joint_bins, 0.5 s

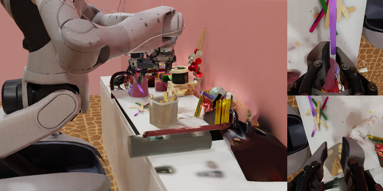R joints -68 -35 59 -110 -25 -42 58, 387 -133 209, 16 70 -70, 97 -23 0, 21. L joints 52 -61 -25 -98 42 -35 -79, 343 86 95, -1 -16 -99, -100 0 1, 8. Camera 49 -1295 466, 22 93 -29, 97 -23 0

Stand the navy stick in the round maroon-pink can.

171 121 94 133 147 132 172 43 55 145 180 111 76 130 102 7
